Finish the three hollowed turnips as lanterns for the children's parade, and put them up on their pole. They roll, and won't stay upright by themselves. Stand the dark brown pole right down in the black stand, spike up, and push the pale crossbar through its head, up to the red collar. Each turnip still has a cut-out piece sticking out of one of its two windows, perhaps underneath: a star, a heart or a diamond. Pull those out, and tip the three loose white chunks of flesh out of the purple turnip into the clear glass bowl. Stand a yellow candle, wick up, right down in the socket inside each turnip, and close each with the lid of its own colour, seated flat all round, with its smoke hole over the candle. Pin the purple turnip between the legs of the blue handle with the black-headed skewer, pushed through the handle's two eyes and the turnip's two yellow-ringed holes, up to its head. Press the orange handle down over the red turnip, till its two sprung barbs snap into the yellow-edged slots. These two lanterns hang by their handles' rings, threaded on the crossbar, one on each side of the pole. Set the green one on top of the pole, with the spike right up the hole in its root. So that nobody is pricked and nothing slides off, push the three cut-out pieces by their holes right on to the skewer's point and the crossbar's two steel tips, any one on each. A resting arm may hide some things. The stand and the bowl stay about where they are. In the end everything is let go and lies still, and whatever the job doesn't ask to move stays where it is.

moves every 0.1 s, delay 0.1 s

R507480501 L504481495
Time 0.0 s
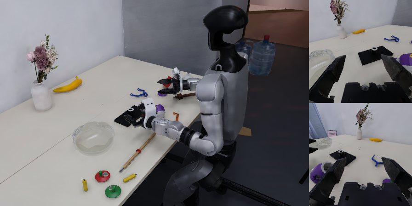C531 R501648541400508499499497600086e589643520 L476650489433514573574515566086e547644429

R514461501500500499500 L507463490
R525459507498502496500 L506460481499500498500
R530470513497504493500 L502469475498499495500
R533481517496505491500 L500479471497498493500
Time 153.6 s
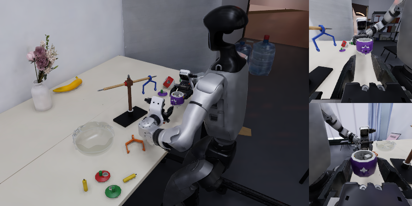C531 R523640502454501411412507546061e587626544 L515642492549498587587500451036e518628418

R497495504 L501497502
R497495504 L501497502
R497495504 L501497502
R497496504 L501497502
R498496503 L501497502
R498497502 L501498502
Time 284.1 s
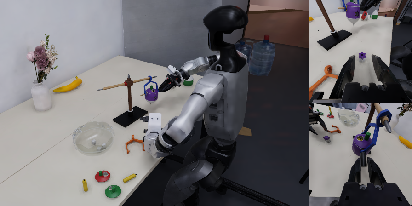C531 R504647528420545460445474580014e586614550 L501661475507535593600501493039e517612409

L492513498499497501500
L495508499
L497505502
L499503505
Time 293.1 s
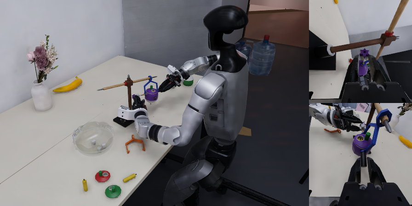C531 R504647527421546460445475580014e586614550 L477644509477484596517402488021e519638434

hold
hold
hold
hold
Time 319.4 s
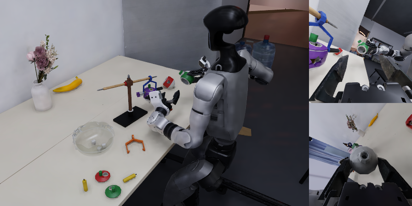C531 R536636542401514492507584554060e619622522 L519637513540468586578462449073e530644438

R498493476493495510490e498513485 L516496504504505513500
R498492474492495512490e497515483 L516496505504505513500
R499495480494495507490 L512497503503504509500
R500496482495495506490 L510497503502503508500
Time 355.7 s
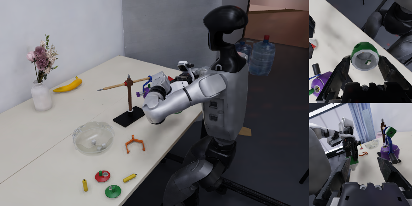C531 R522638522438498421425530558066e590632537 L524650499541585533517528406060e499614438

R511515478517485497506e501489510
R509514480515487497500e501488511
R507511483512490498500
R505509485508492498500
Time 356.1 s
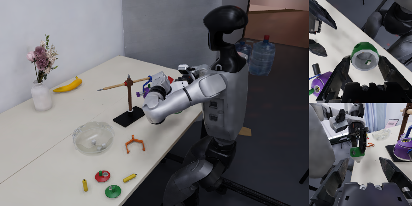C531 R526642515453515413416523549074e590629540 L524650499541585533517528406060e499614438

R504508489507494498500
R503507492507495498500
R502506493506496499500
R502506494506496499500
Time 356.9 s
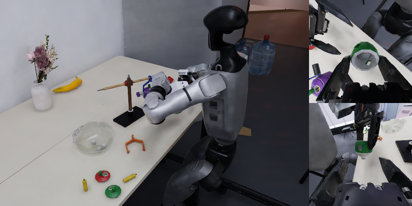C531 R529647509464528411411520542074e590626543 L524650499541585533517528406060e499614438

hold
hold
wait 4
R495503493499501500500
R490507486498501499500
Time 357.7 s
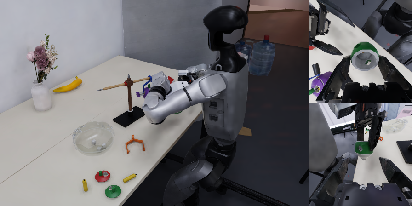C531 R529647508465528411411520542074e589626543 L524650499541585533517528406060e499614438

R489509481
R491510482
R495508488
R496505489
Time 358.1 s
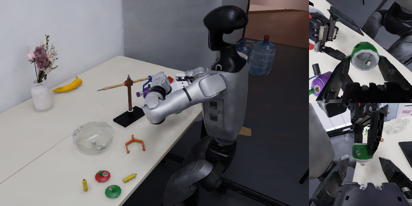C531 R525649503464527411412522542074e587629541 L524650499541585533517528406060e499614438

R496505489
R496504488
R498503492
R498503493
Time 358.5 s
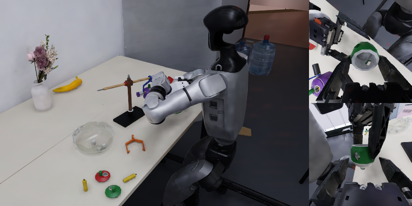C531 R524650499464527411412522542074e586630540 L524650499541585533517528406060e499614438

R498503493
R497503491
R497503491
R498503492
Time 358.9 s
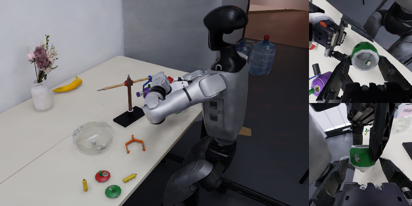C531 R523651497464527411412522542074e585631540 L524650499541585533517528406060e499614438

R499502495
R500501497
R500501498
R500501498
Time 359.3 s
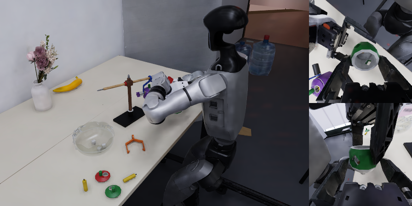C531 R523651496464527411412522542074e584632539 L524650499541585533517528406060e499614438

R500501498
R500501498
R500501498
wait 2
R500500500500500500472
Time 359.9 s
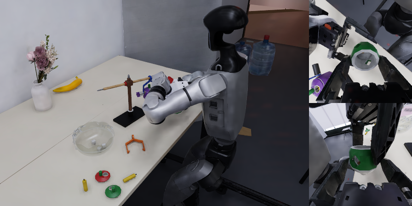C531 R523651496464528411412522542074e584632539 L524650499541585533517528406060e499614438

R500500500500501499472
R500500500500501499484
R500500500500500500486
R500499500499500500486
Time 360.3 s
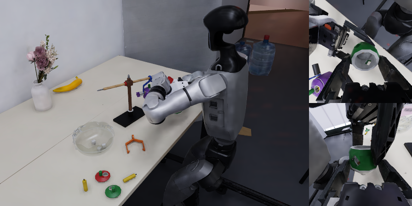C531 R523651496464528411412522542060e584632539 L524650499541585533517528406060e499614438

R500499500500500500486
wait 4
L500500501500500500514
L500500501500500500511
L500500500500500500507
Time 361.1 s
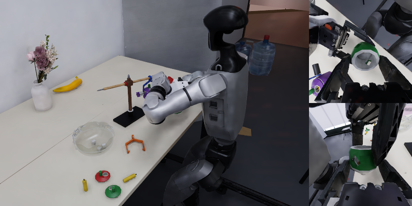C531 R523651495464528411412522542060e584632539 L524649499541585533517528406066e499614438

hold
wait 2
L494488495
L488476489
L487470486503499498500
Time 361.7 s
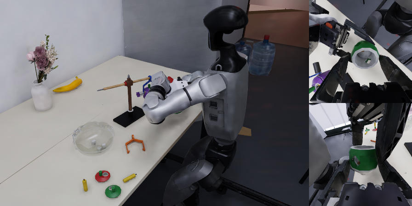C531 R523651495464528411412522542060e584632539 L523648498540586533518528406070e499613436

L489472486505499496500
L492484486510498493500
L494494486515496491500
L493500487518494489495
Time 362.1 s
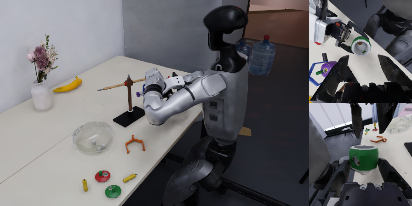C531 R523651495464528411412522542060e584632539 L518641492543581540523532408070e501609428

L493498488520493489495
L492497489521492490495
L492497488520491490500
L491497489520490490500
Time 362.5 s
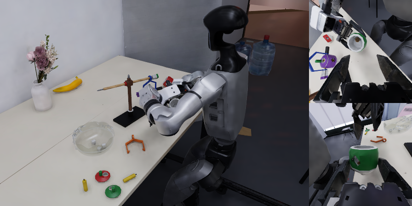C531 R523651495464528411412522542060e584632539 L516643486548564560539546420064e509610416

L490498488519489490500
L489499487518488490495
L489499486517488489495
L490499486516487489495
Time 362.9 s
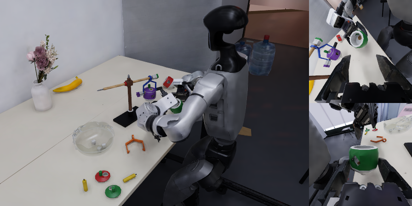C531 R523651496464528411412522542060e584632539 L514644482545544577555554437061e515612411

L489500485515486489500
L490501484514485489500
L489501484514484489500
L490502483513484489495
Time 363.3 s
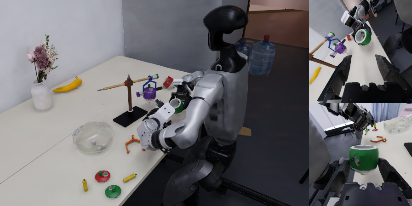C531 R523651495464528411412522542060e584632539 L511645477536523590572555457057e520617409

L489503483513483489495
L490504483511483489495
L491505482510483488500
L492505482509483488500
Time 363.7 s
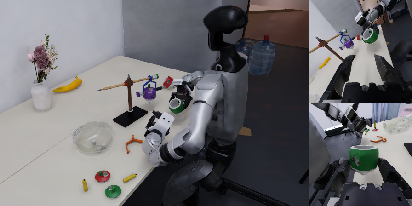C531 R523651495464528411412522542060e584632539 L507646472518505598585550482051e526623409

L492506482509482488500
L493506482509482488500
L493507482508482489500
L493507482507482488494
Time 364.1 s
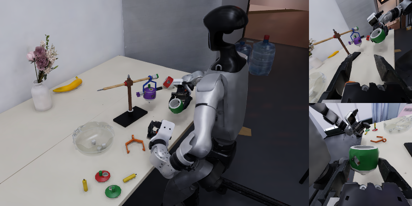C531 R523651495464528411412522542060e584632539 L504647466497492600592538506051e532627409

L493508482506482488494
L494508482506481488494e527508500
L494508482506481488500e528508501
L493507482505481488500
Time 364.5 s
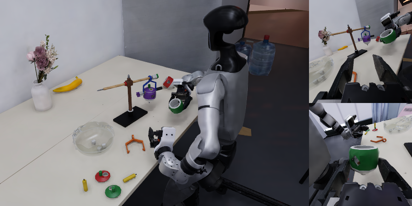C531 R523651495464528411412522542060e584632539 L501649461473484595592524531044e538629409

L492506483505482489500
L494507484505481488500
L495507484505481488500
L496508485504481488494
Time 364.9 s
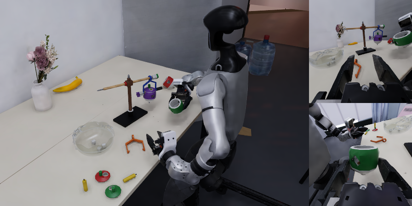C531 R523651495464528411412522542060e584632539 L497650455449482584584510553043e546630409

L497508486503481488494
L497508486503481488495
L498508486502482488500e522495500
L498509486502482488500e522496501
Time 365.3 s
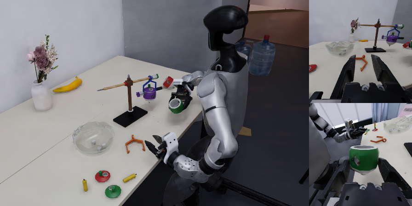C531 R523651495464528411412522542060e584632539 L494652449427486567568497573037e552629409

L497509486502481488500
L497508487501481489500
L498508487501481488500
L499508487500482488495
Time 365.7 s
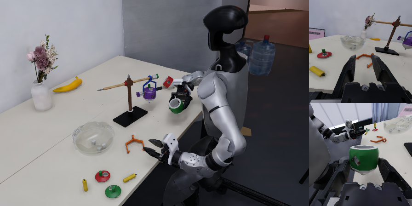C531 R523651495464528411412522542060e584632539 L491655443412495547547487587036e558628410

L499508488500482488495
L499508488500481489500
L499508488500481489500
L499508487499481488500
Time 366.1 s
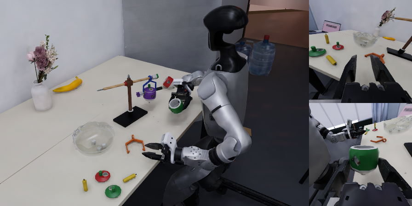C531 R523651495464528411412522542060e584632539 L489657438403506523522482596032e562627410

L499508487499481488500
L500508488498481488500
L500509488498481488500
L499508488498481489500
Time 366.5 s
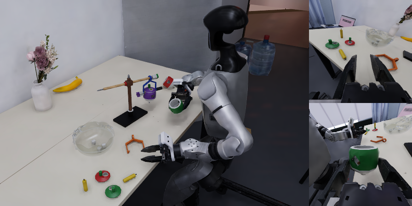C531 R523651495464528411412522542060e584632539 L487659432402518498495482598032e563628412

L499508488498481489500
L500508487497481489500
L500508487497481488500
L502506492498488491500
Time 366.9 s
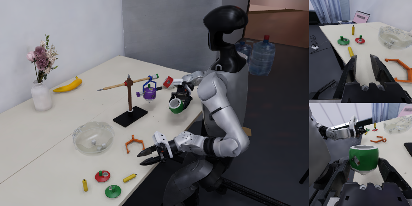C531 R523651495464528411412522542060e584632539 L484661427408529474469486594032e562631414

L503505493498489492500
L503506492498489493500
L502505493498488493500
L503505495498493494500
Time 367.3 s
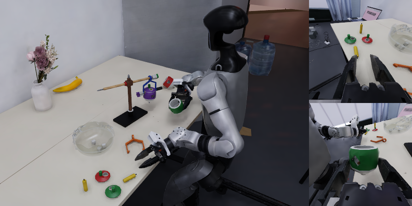C531 R523651495464528411412522542060e584632539 L483662424416535459454491588032e559635416

L503504496498494494500
L503504495498492494500
L501504495498490494500e496509511
L502505495498492494500e498508512
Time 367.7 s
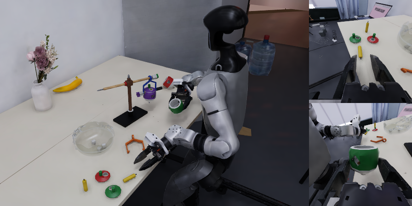C531 R523651495464528411412522542060e584632539 L483663422423539450444496583032e556637418

L504504496498496496500
L504502498498499498500
L503502501
L503502501
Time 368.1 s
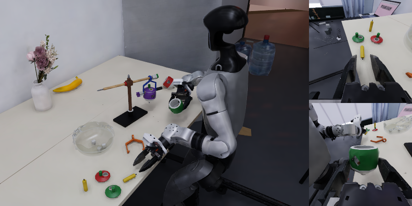C531 R523651495464528411412522542060e584632539 L483664421427541445439498579032e555639421

L503501501
L503501502
L503501502
L503501502
L503501502
L503501502
L503501502
L502501503
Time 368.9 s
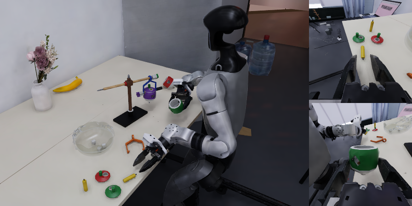C531 R523651495464528411412522542060e584632539 L483664420428541444439499579032e555639421

L501500502
hold
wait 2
L500507500
L499513499
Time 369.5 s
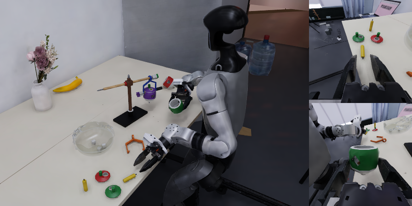C531 R523651496464528411412522542060e584632539 L483664421427541445439499579032e556639421

L499517498
L499514499500500499500
L497510498
L495506496
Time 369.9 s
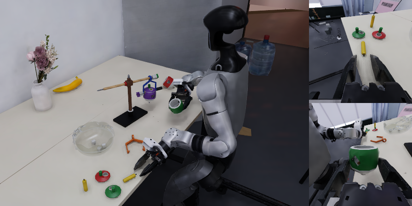C531 R523651496464528411412522542060e584632539 L483669420428541445439500579032e556640422

L495506495
L494505494
L494505494
L496504495
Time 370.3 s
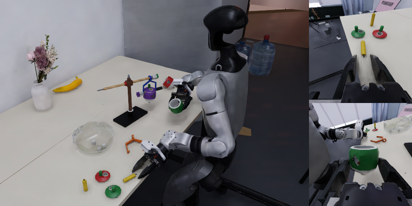C531 R523651496464528411412522542060e584632539 L482671419428542445440500580032e554640423

L498502497
L499501498
hold
hold
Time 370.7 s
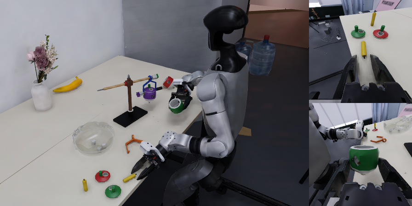C531 R523651496464528411412522542060e584632539 L481671419428542445439500580032e554640422

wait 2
L499500499500500501469
L499500500500500500469
L499500500500500500483
L500500500500500500489
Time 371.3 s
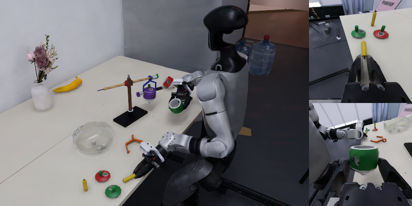C531 R523651496464528411412522542060e585632539 L481671418428542445439500580012e554640422

L500500500500500500489
L500500500500500500489
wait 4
R496502504503507502490 L501485500500501501490
R493504508506513505490 L501470501499501502490
R491505511508517507490 L502465506498505508490
R489504512510518509490 L504469511496508513490
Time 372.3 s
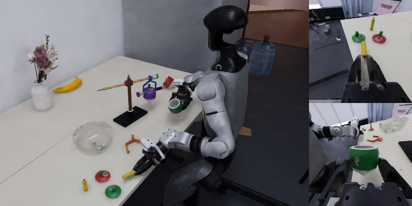C531 R521652497455530416416518551060e587632538 L481666418426540446440499580012e555639420

R489504513510518509490 L506472513494511517490
R489504513510518509490 L505473516494512520490
R489504513510518509490 L506475518494513520490
R489503512510518509490 L507478518493513519490
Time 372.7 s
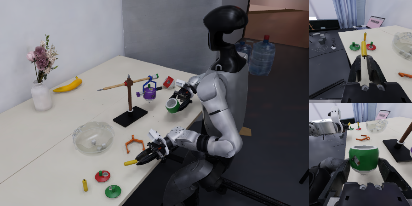C531 R518655501435533432429504570060e593633536 L483656422414521453451495587012e559636419

R489502512510518509490 L508481518492514518490
R490503512510518509490 L508482518491514518490
R490503511510518509490 L509484519491515517490
R491503511510518509490 L510486519490515516490
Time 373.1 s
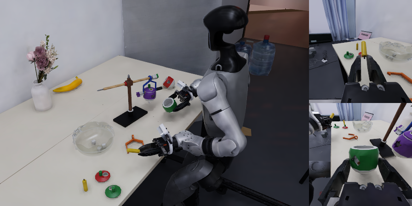C531 R514656506418533452447490584060e597635531 L485649428406497466466494594012e562635419

R491503509510518509490 L510487519490515515490
R492504509510518509490 L510488519489515515490
R495502504507511506490 L510489520489515514490
R499502500504504502490 L510490519489515514490
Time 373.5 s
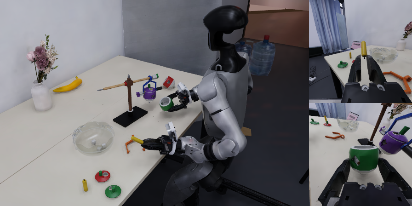C531 R510657511407527475469476592060e599637526 L488644434404476484484502599012e562635419

R501502497 L510491519488515514490
R502502496 L510492519488515514490
R502502496 L511494519487515513490
R502501496 L511495518487514512490
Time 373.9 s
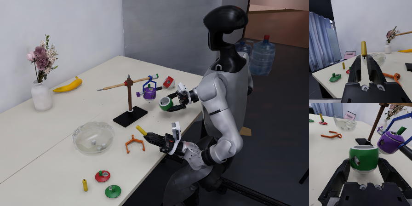C531 R510657511406527478471474592060e599638525 L491641441409458506500515599012e559636419

R502501496 L510495518487514512490
R501501496 L509495518487514512490
R502502496 L509496517486514511490
R502501496 L510497517485513511490
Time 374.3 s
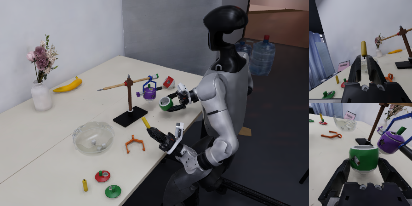C531 R510657511406527478471474592060e599638525 L494638448420447529514532594012e555637418

R501501496 L509497517485513511490
R501501496 L508497517486513511490
R501501496 L508498517486513511490
R502501496 L508498517486512511490
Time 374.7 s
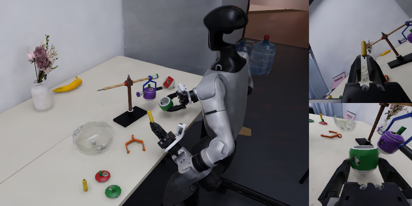C531 R510657511406527478471474592060e599638525 L497636455435444552523551583012e552636416

R502501496 L508498517485512511490
R501501497 L507497517485512511490
R501501497 L506498518484511511490
R501501497 L506497517485511511490
